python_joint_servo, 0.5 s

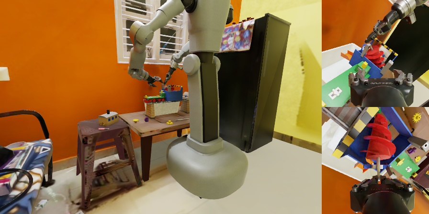R joints 14 71 -100 86 -66 15 -12, 457 29 296, 17 43 -88, -65 72 23, 7. L joints 74 -39 -3 -80 -44 6 56, 336 159 314, 20 -89 -42, -78 -40 48, 80. Camera -814 885 450, 81 -53 -25, -54 -84 1
right.servo_j([0.247, 1.233, -1.753, 1.502, -1.147, 0.261, -0.207])
right.gripper.move(0.007)
left.servo_j([1.300, -0.675, -0.054, -1.398, -0.766, 0.111, 0.982])
left.gripper.move(0.080)

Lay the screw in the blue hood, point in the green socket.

right.servo_j([0.226, 1.273, -1.731, 1.425, -1.124, 0.335, -0.185])
right.gripper.move(0.000)
